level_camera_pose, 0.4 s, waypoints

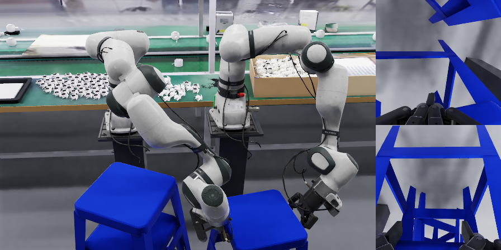R 413 1133 1032, -57 81 -12, 21 0 -98, 89. L 135 1123 978, 16 91 39, -29 -33 90, 0. Camera 891, 0 54 84, 100 0 0
R603783508443581488521500402089 L534781494516591539471467590000

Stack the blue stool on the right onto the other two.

R594758508439578489520502402089 L541755497522589539472467590000
